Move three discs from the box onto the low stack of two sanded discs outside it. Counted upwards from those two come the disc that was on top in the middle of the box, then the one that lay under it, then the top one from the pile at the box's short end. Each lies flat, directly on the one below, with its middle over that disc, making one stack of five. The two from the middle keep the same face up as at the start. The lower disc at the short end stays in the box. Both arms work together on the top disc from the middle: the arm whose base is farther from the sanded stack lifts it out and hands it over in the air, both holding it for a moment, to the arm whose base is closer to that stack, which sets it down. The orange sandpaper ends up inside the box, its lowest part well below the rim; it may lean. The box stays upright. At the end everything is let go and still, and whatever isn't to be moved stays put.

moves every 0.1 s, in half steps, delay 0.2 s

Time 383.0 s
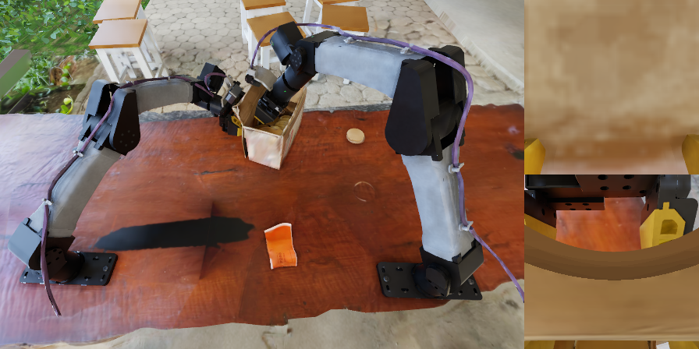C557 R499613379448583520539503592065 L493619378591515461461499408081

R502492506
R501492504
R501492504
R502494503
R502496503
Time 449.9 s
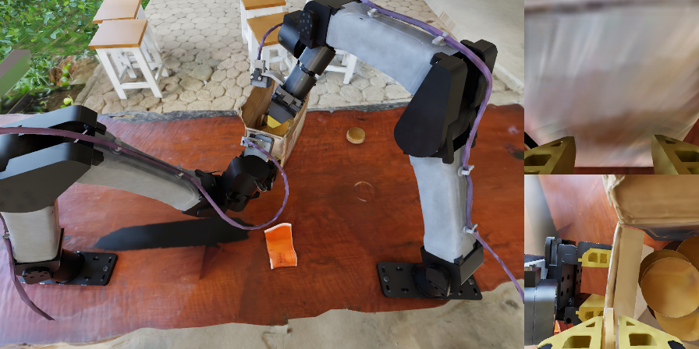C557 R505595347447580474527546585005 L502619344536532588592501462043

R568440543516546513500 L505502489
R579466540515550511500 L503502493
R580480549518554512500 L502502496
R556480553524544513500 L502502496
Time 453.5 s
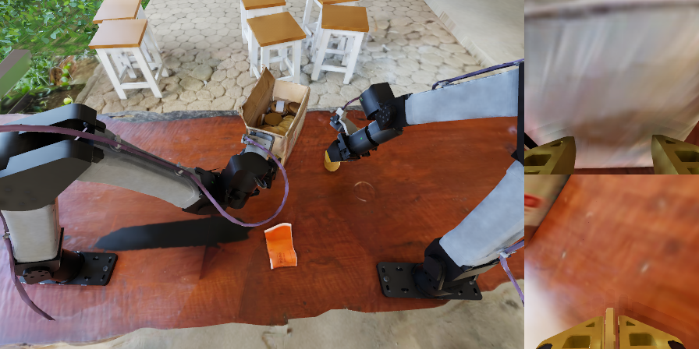C557 R546630348443581513578550538005 L502619345537532587592501461043

R497490514
R497494507
R498496501 L499504498
hold
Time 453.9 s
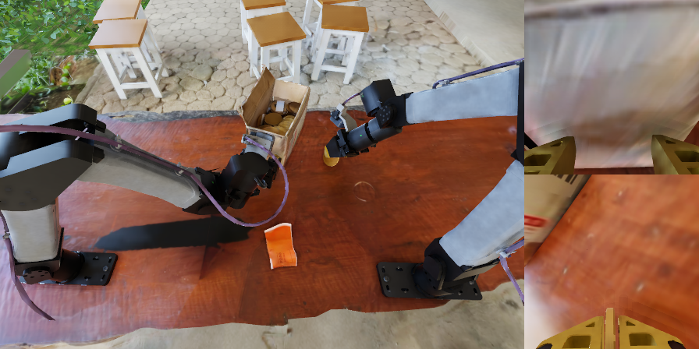C557 R545629351442580517578548540005 L502619345537532587592501461043

hold
hold
hold
hold
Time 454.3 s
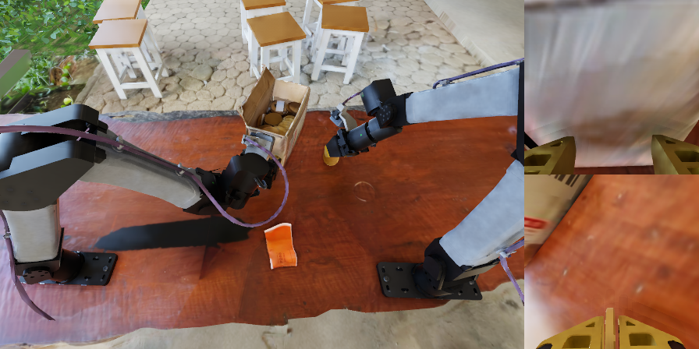C557 R545629351442579517578548540005 L502620345537532587592501461043

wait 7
R500500500500500500514 L490490478
R500500500499500498505 L483484458
R500500500499500498509 L480482446494508502500
L480472436486516500500
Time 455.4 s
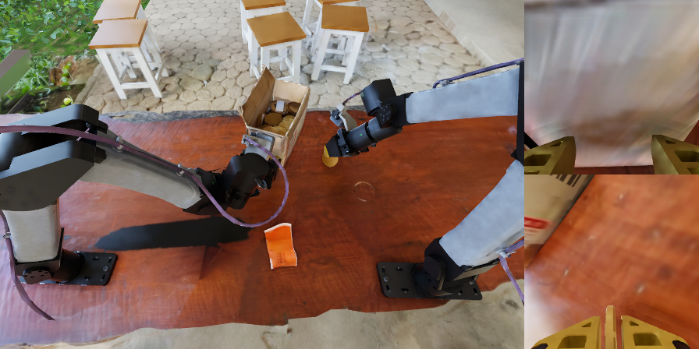C557 R545628351441579517578549540011 L502620345537533587592502461043

R502504496497500499517 L488462438477524499500
R501506494497500499513 L493468441470532502500
R501506494497500499520 L497486436463540506500
R501506494497500499514 L495504433457544512500
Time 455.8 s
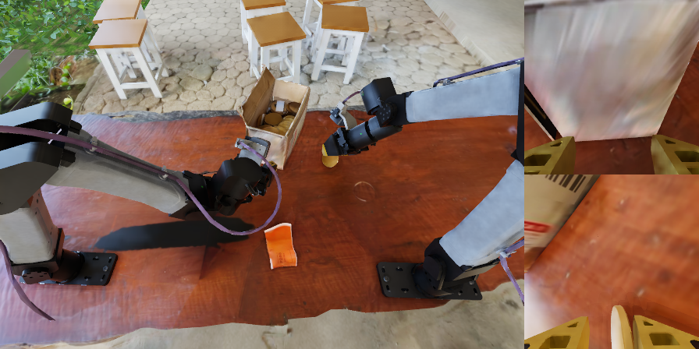C557 R545628352441579518577549541026 L500616338542536583589500455043

R501506494497500499520 L491514431455546516495
R501506494497500499513 L488514430455544516495
R501504494497500499515 L485512433454544515492
R501506494497500499509 L485508433454544515492
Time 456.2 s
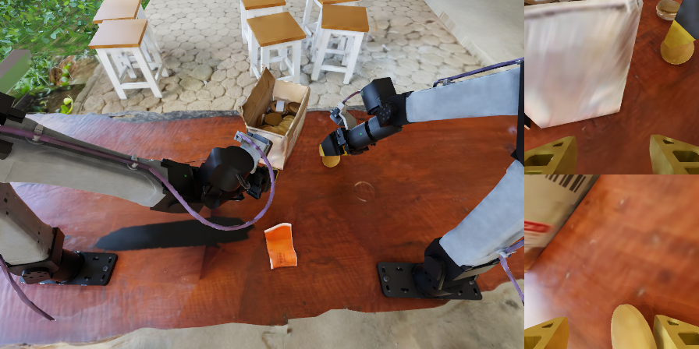C557 R545628352441579518577549541052 L502613330556549567579493439040

R509504499497500499505 L487502431455544512492
R514504503 L489492432455544512492
R519504506 L495480430457546508492
R521502510 L498470431457548505495
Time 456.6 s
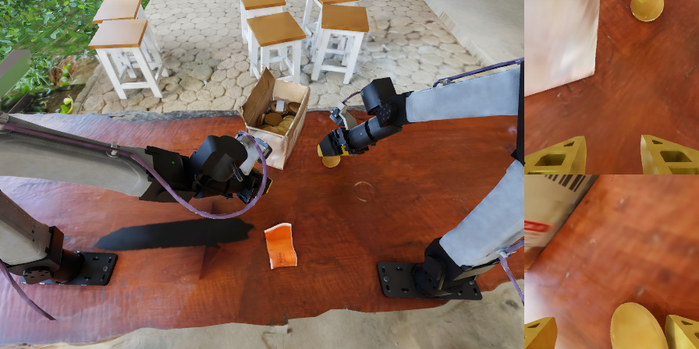C557 R545628351441579517578549540063 L500616323562564545568485428028

R521498512 L496468427457548505500
R519494514 L493470427457548505500
R514484513511496488500 L491470424457550505500
R511476509515496475500 L488472423457550508500
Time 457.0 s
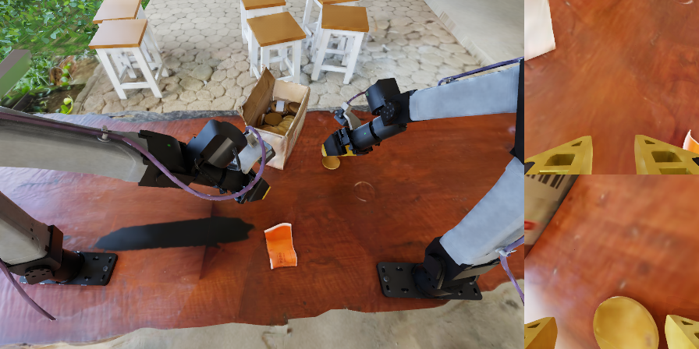C557 R549629352442580517578549538063 L501616317566573520555472421022

R508472502521496464500 L485478423457550508500
R507464500528496456500 L485486423455550509500
R505460494535496452500 L484516424456548514500
R511468488534498450500 L483540426457544515500
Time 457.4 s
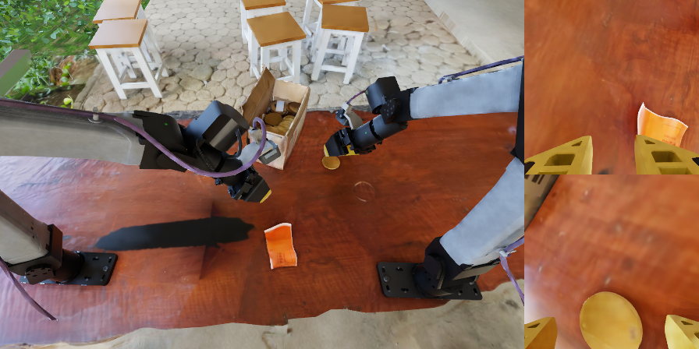C557 R550629352449584518582541539063 L502610310567574495539460417022

R517486486524500461500 L480538439465534512500
R520494491517504469500 L481532452472522509500
R523496494516506474500 L488520465482514505500
R517490496516504477500 L492520471485510503500
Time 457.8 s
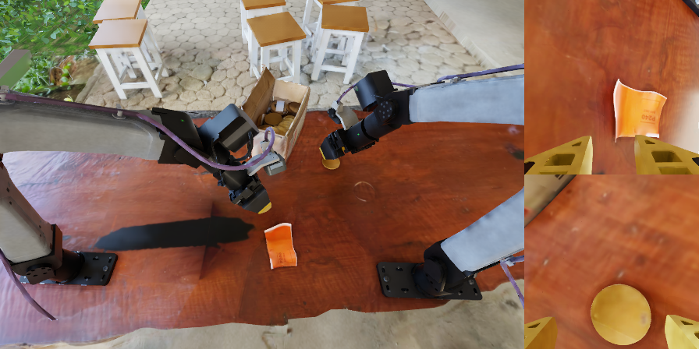C557 R549625350464589527586520547063 L502615303561575474527450418022

R511484495516502481500 L492524474488510504500
R510482500516502484500 L493526473489510502500
R509484499517502486500 L495526472488508501500
R508484497515502487500 L495526472488508501500
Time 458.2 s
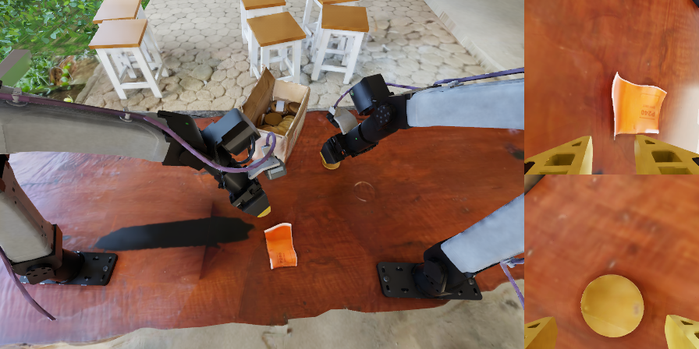C557 R550626349472591530587511547063 L502617302560575471527448419022

R506484498515502487500 L492530471489508502500
R505480504516504489500 L490528471488508504500
R506482505514504493500 L488524472488508504500
R506482505513504494500 L487520470488508504500
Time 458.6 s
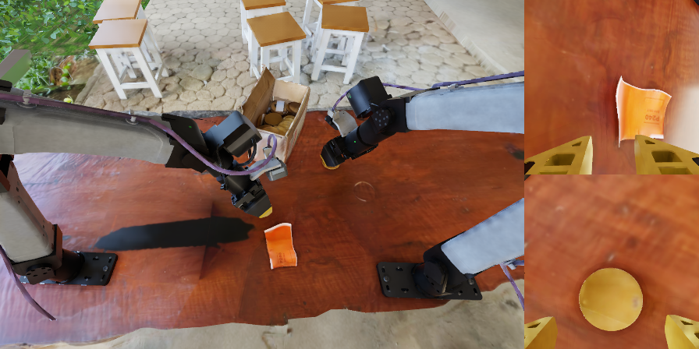C557 R550626348477592531588506548063 L503619303560574472526448419022

R506482505514504495500 L487518470488508504500
R506482505512502496500 L487518470488508504500
R503484508511502498500 L487518470488508504500
R500488510509502499500 L487516475489506505500
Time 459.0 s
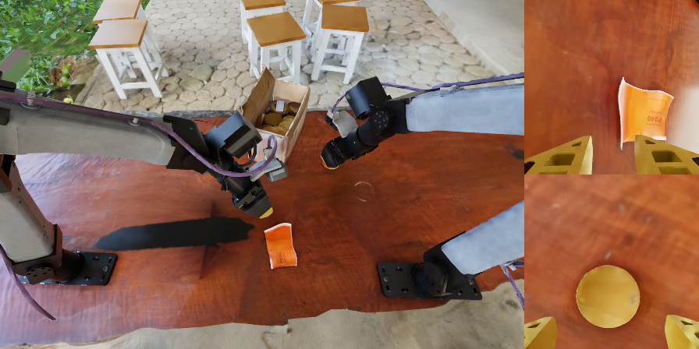C557 R551626347479592533588503547063 L503619302561574472526448419022

R498494508 L494508480492506503500
R497496507 L495502486497504502500
R498498504 L496500491
L495502493
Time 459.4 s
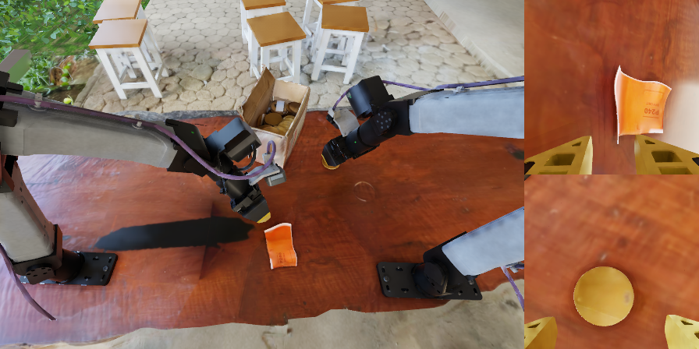C557 R551624348481591536589500546063 L502621300559574467525445421022

L495502496
L494502499
L494502499
L496502501
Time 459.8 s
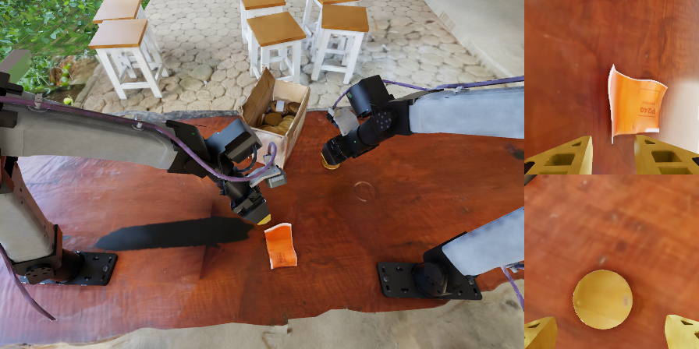C557 R551624348481591537589500546063 L502621299559573466524444420022

L496500501
hold
hold
hold
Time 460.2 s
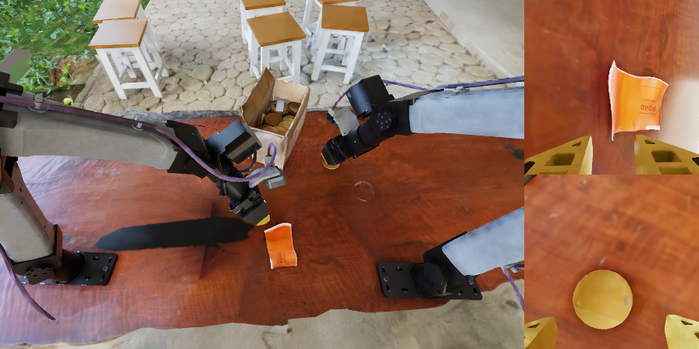C557 R551624348481591537589500546063 L501622299558574466524444421022

hold
R496516498
R492528498
R490536500
R491538504
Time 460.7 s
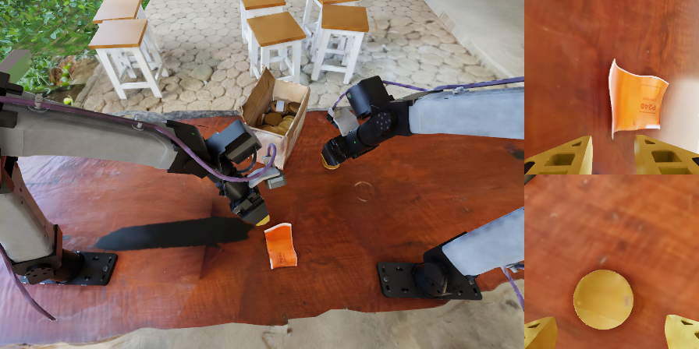C557 R551625348480591537589500546063 L501622299558574466524444421022

R495532506
R498536504
R499538503
R500542500
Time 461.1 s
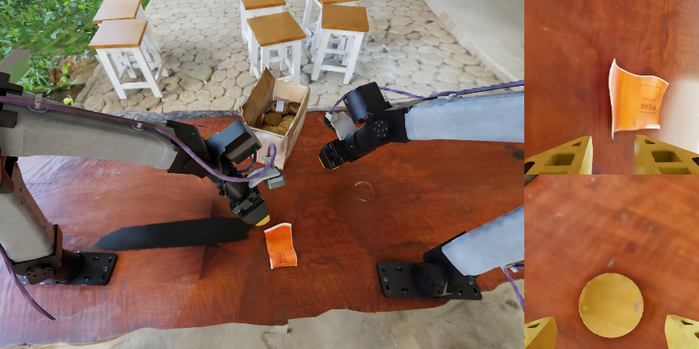C557 R550627348479590539588501547063 L501622299558574466524444421022

R502540499495500496500
R503538501495500496500
R503538501495500496500
R503538501495500496500
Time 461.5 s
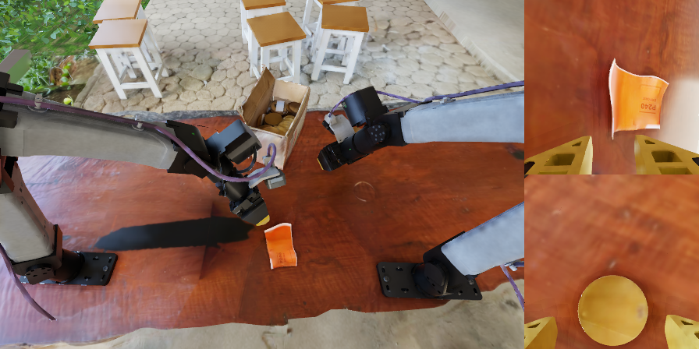C557 R549629348479590539588501547063 L501622299558574466524444421022

R503534501495500496500
R503530501495500496500
R503526501495500496500
R503526498494500495500
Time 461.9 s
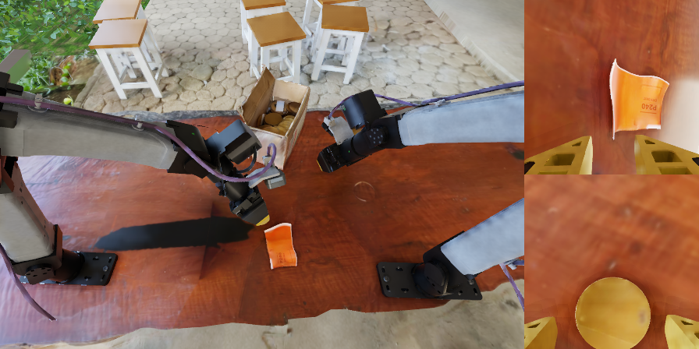C557 R549631348478589539588501547063 L501622299558574466525444421022

R505526497492500496500
R505526497492500496500
R503522498495500496500
R503510501
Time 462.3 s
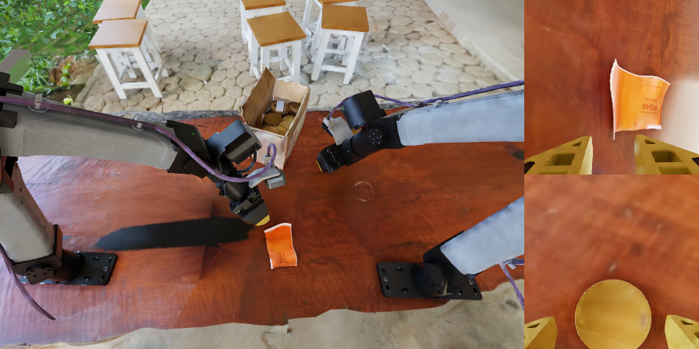C557 R549632348479590539588501547063 L501622299558574466525444421022

hold
hold
R501500502500500500495
R501500502500500500495
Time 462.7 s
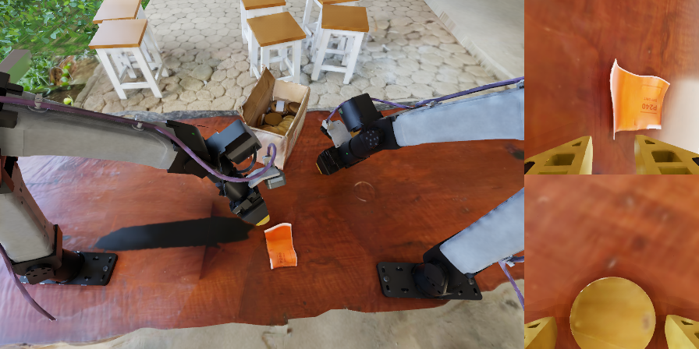C557 R549634348480591537588501547063 L501622299558574466525444421022

R501500502500500500493
R501500502500500500493
R501500502500500500493
R501500502500500500493
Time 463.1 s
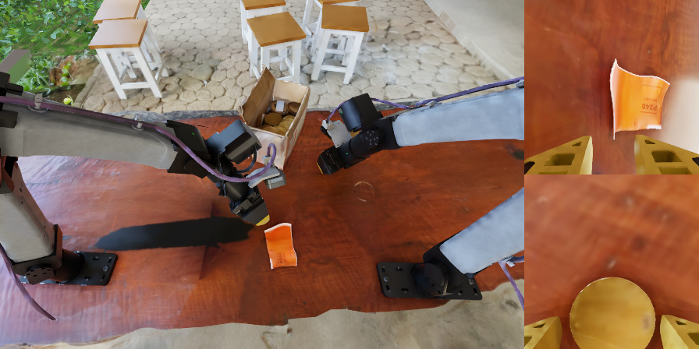C557 R549634348480591537588501547056 L501622299558574466525444421022

R501498502500500500493
R501498502500500500493
R500498500500500500495
R500498500500500500495
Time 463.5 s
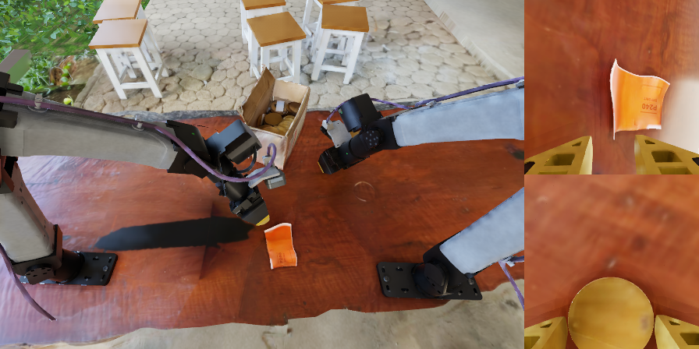C557 R549634348480591537588501547050 L501622299558574466525444421022

R498498501500500500506
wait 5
R500476500
R501454502
R509436506
R517424507
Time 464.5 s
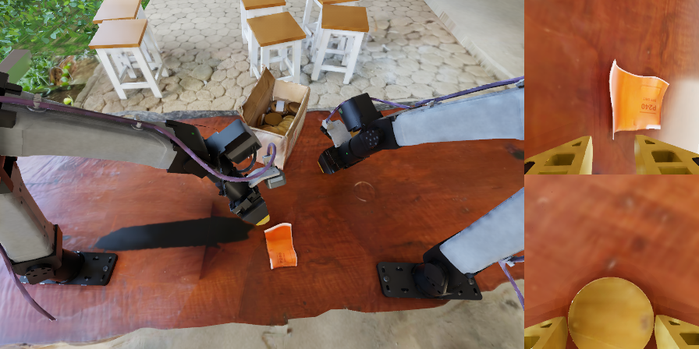C557 R549634348480591537588501547050 L501622299558574466524444421022

R540430519500504500500
R559440530500506500500
R549462517
R549474517496502501500
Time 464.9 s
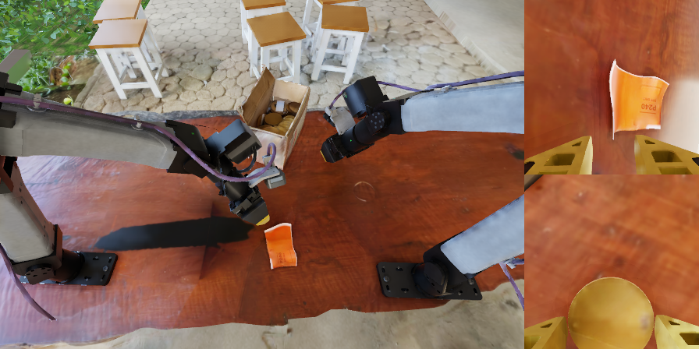C557 R552625353481590539589499545050 L501622299558574466524444421022

R549482522494500502500
R538484520
R543492524495500503500
R537502515492498503500
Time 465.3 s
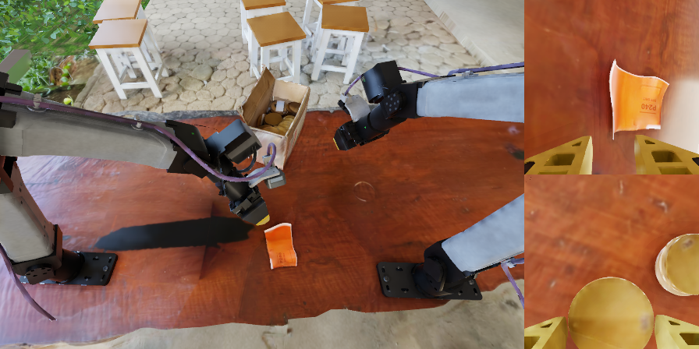C557 R561621359484590541592498540050 L501622299558574466524444421022

R536502517492498503500
R524498510495498503500
R517498507495496503500
R512498504493496505500
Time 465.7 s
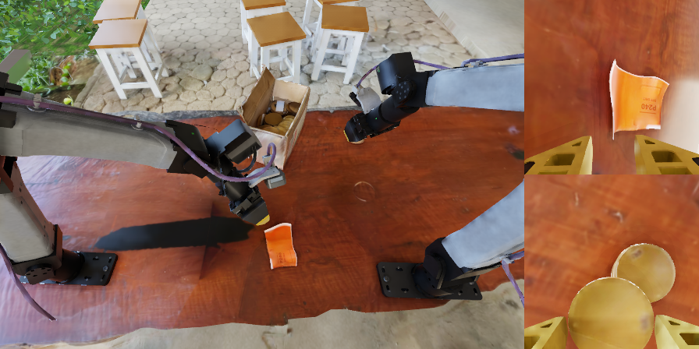C557 R569620364486590541593497537050 L501622299558574466524444421022

R516498509493498505500
R516498506493498505500
R513500501493498505500
R509500499493498505500
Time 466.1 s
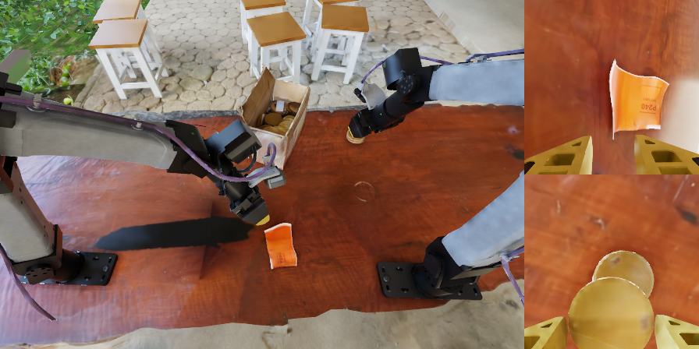C557 R572620367486590541593497537050 L501622299558574466524444421022

R509500499493498505500
R510500500493498505500
R506500498495498506500
R502502496495496506500
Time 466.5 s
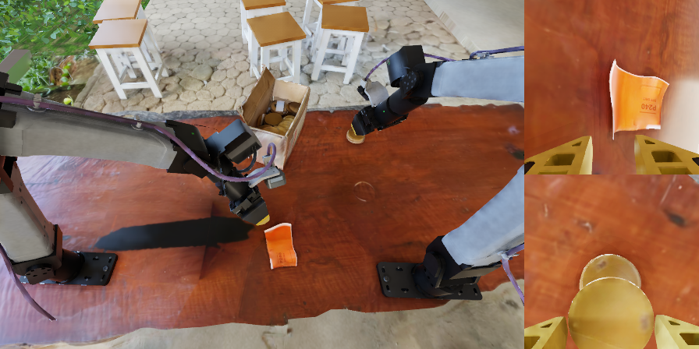C557 R574619369487590541593497536050 L501622299558574466524444421022

R497502492495496506500
R496502491495496506500
R496500491495498506500
R496500491495498503500
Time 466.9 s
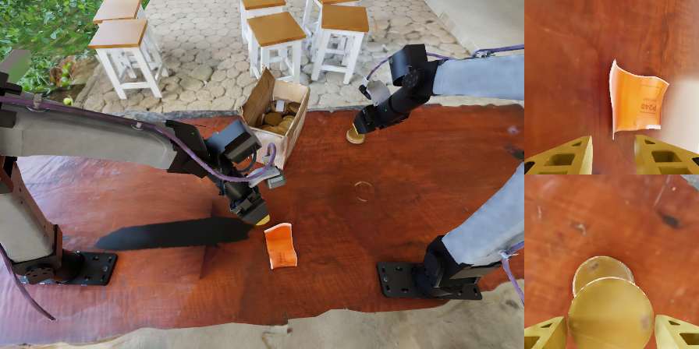C557 R575619370487590541593497536050 L501622299558574466524444420022

R497500492
R497500495
hold
hold
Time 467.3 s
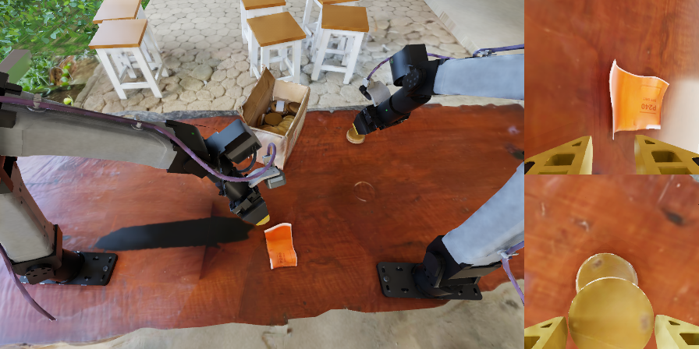C557 R575619369485591540593499537050 L501622299558574466524444420022

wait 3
R496514508
R492526513
R491532518
R489528522
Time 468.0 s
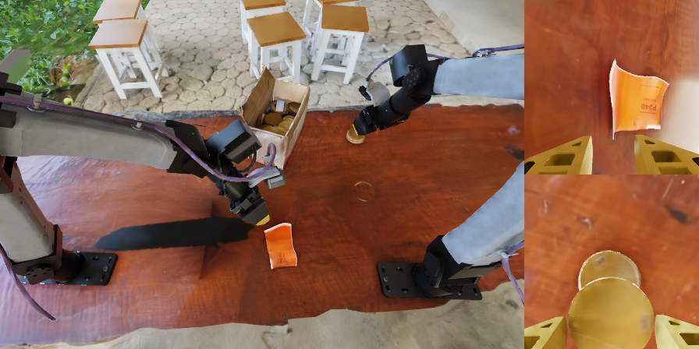C557 R575620368485591538593500537050 L501622299558574466524444420022

R491514526508500502500
R490510524510500500500
R490510524510500500500
R490512521508500502500
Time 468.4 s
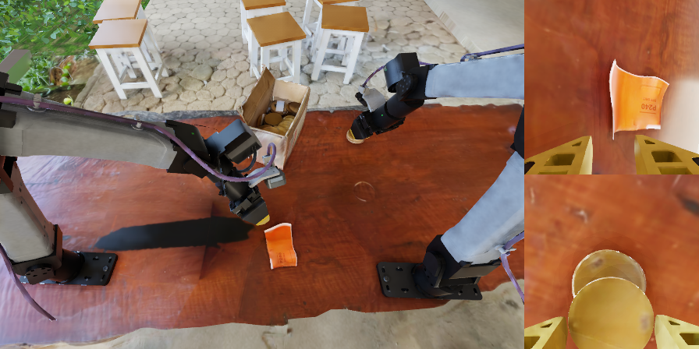C557 R575625369485592535593501537050 L501622299558574466524444420022

R488516518508500502500
R490516517508500502500
R489514515508500502500
R490514510
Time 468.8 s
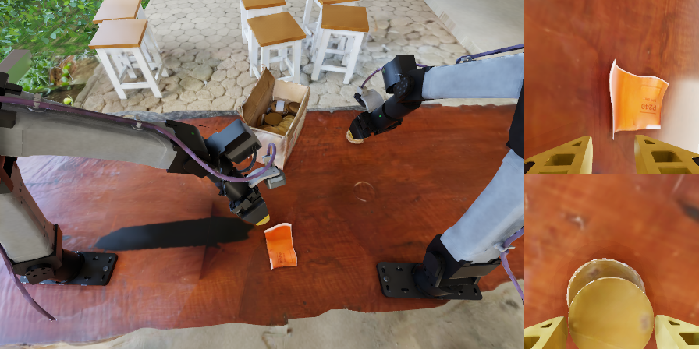C557 R574627371485592536593501537050 L501622299558574466524444420022

R489512505
R489510502
R491512501
R490512500
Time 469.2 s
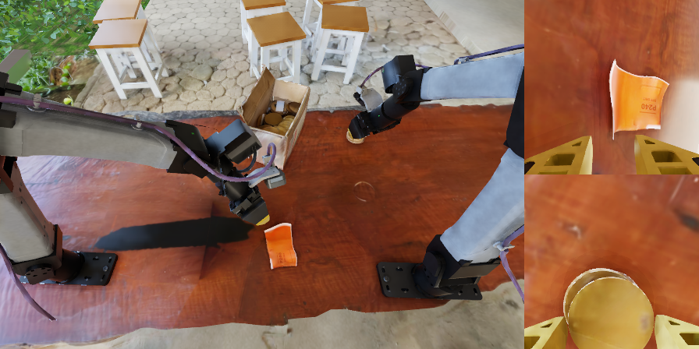C557 R574627372485591538593500537050 L501622299558574466524444420022

R490512500
R492510498
R492508498
R496504501
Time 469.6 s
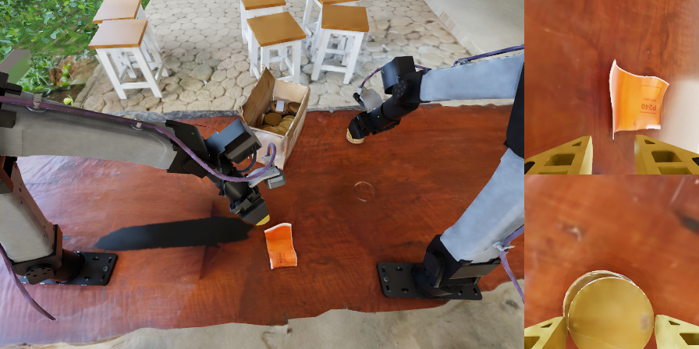C557 R574628372485591539593500537050 L501622299558574466524444420022

hold
hold
R501500497497502499514
R501500497497502499514
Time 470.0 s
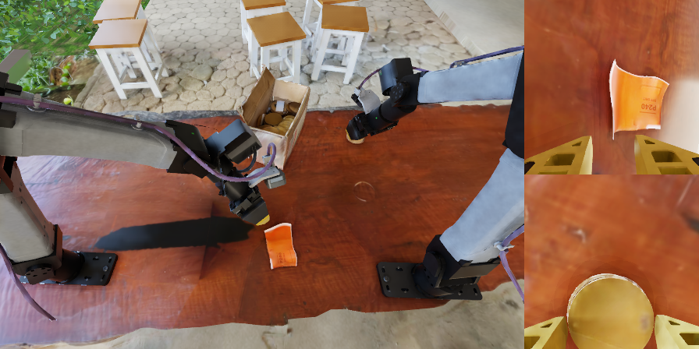C557 R573629372484590540593500537050 L501622299558574466524444420022

R501500497497500499509
hold
hold
hold
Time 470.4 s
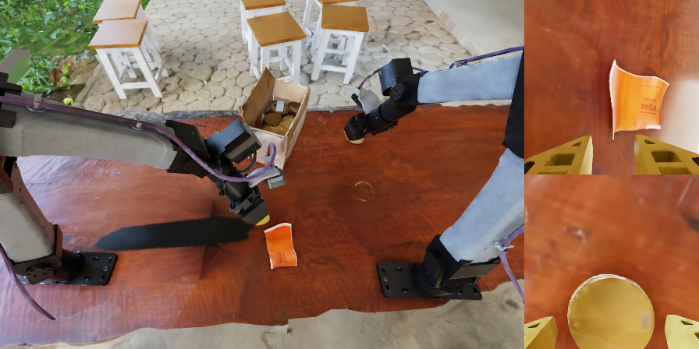C557 R573629372484590540593500537063 L501622299558574466524444420022

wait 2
R502478496
R502458496
R508428487
R512402479
R511412480507500500500
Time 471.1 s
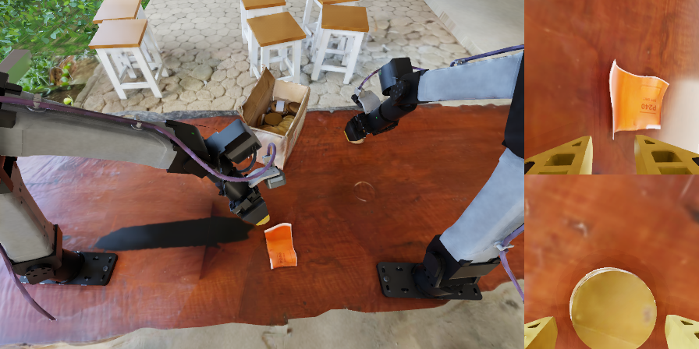C557 R573628371484592537593501537063 L501622299558574466524444420022

R509426489510500500500
R507450495507500500500
R508466497
R507466503507500500500
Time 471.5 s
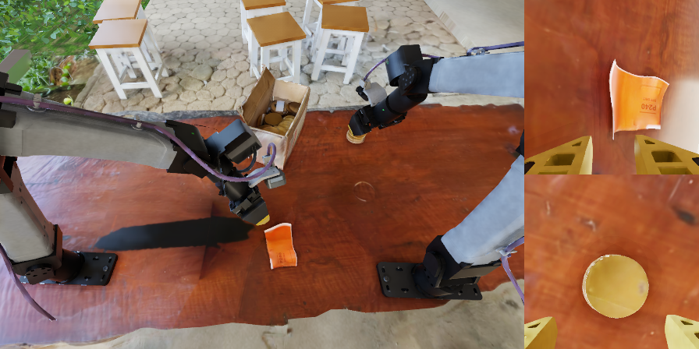C557 R573621369484592536593501537063 L501622299558574466524444420022

R507466507510500500500
R505466507510500500500
R505472507509500499500
R505482507
